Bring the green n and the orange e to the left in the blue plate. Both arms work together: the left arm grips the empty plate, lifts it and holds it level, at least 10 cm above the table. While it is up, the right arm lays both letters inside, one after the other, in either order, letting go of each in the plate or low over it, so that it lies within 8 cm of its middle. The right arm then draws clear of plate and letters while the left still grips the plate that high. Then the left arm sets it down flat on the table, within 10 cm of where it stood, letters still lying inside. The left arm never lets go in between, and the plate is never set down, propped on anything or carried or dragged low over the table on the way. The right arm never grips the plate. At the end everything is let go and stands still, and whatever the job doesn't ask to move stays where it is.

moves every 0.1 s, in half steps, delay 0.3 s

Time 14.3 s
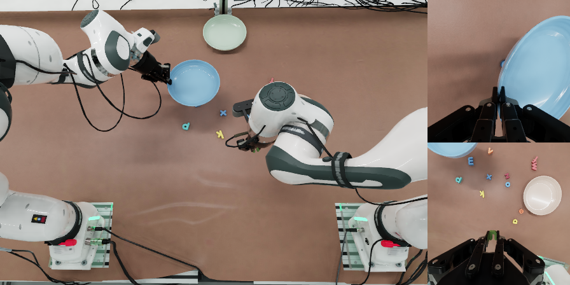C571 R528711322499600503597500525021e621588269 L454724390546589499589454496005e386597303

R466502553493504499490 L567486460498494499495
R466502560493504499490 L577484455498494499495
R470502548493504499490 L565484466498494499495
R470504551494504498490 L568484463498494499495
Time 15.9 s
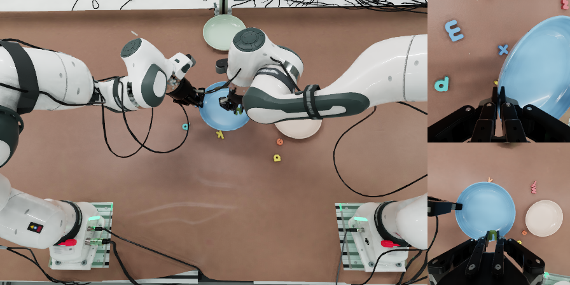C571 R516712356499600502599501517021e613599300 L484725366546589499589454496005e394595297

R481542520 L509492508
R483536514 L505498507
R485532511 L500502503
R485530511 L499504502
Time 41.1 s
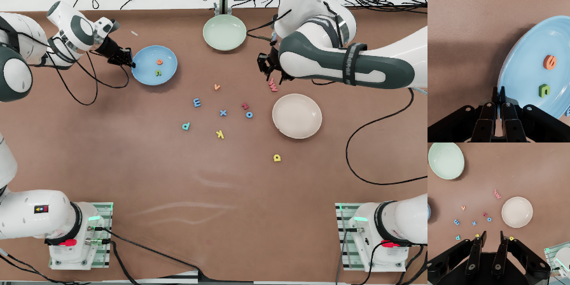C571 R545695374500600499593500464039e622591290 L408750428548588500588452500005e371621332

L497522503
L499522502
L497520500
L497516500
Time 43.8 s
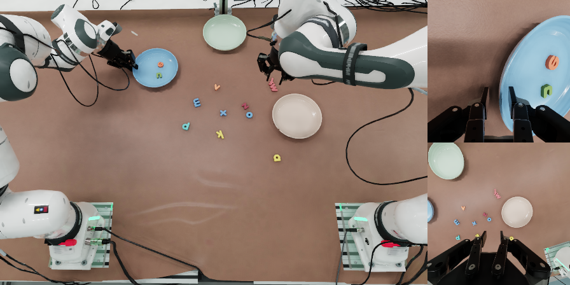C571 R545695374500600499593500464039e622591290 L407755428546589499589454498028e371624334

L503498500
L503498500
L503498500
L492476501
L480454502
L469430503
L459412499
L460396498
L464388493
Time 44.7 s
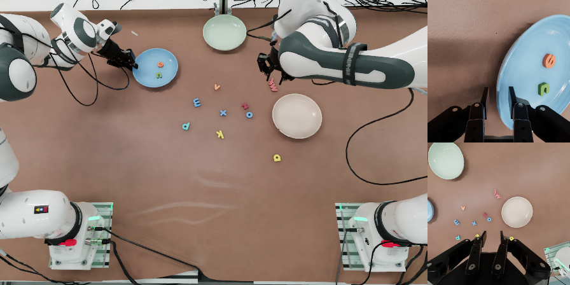C571 R545695374500600499593500464039e622591290 L407752428547588499588453498028e371623333

L474400491
L481414489
L487450487
L489480488
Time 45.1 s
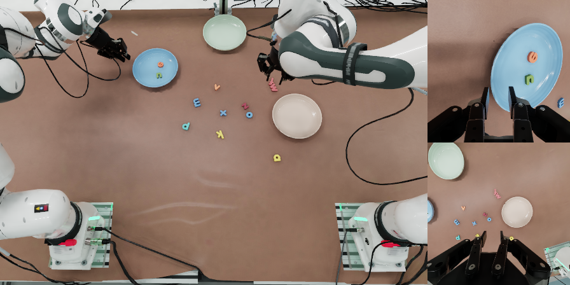C571 R545695374500600499593500464039e622591290 L403737430547588499588453499028e369616328

L489500488
L491508489
L489506491
L490504494
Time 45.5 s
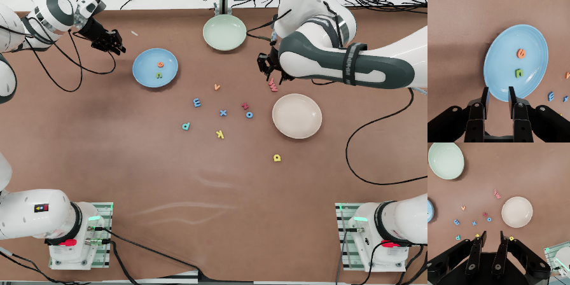C571 R545695374500600499593500464039e622591290 L402728429547588499588453498028e369612324

L490502497
L493500499
L496498499
hold
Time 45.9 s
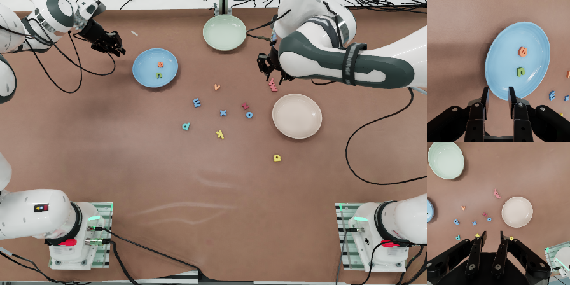C571 R545695374500600499593500464039e622591290 L402729428547588499588453499028e369612324

hold
hold
hold
hold
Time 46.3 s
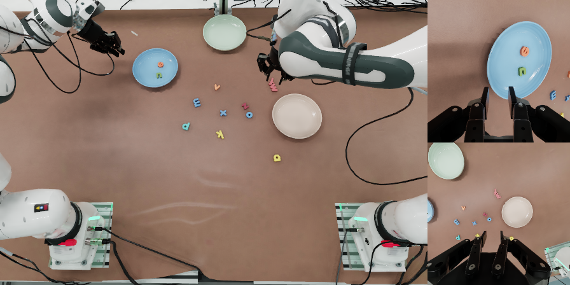C571 R545695374500600499593500464039e622591290 L401729428547588499588453499028e369612324

hold
hold
hold
hold
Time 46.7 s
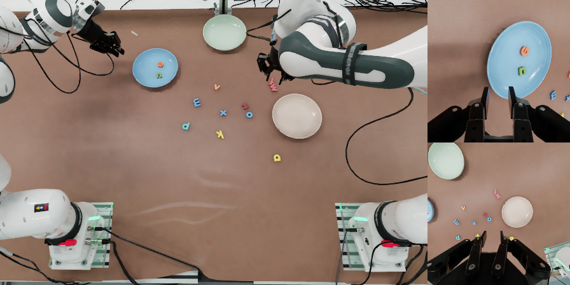C571 R545695374500600499593500464039e622591290 L401729428547588499588453499028e369611324

hold
hold
hold
hold
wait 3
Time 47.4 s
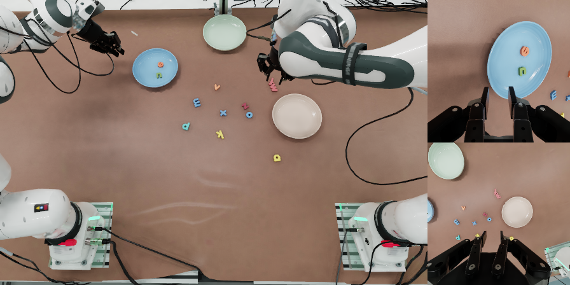C571 R545695374500600499593500464039e622591290 L401729428547589499589453499028e369611324

hold
hold
hold
hold
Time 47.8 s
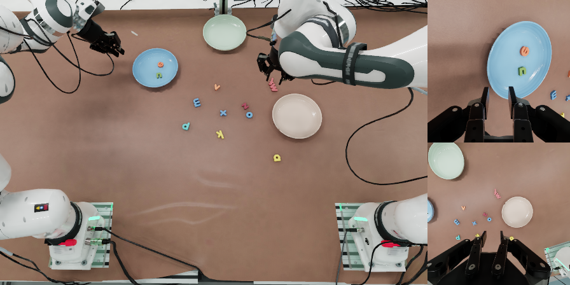C571 R545695374500600499593500464039e622591290 L401729428547589499588453498028e369611324

done
